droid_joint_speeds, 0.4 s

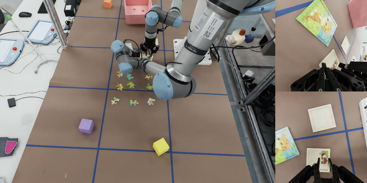R joints 17 -33 77 -91 102 179, 327 94 45, 0 0 -100, -98 19 0, 36. L joints -39 -125 -68 -137 -148 -32, 408 142 19, -40 -42 -82, -56 -59 58, 4. Camera 397 1098 1017, 0 -57 -82, -100 -3 2

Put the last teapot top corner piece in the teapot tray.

[0.20, -0.56, 0.68, -0.16, 0.14, -0.85, 0.60, 0.00, 0.00, 0.00, 0.00, 0.00, 0.00, 0.95]
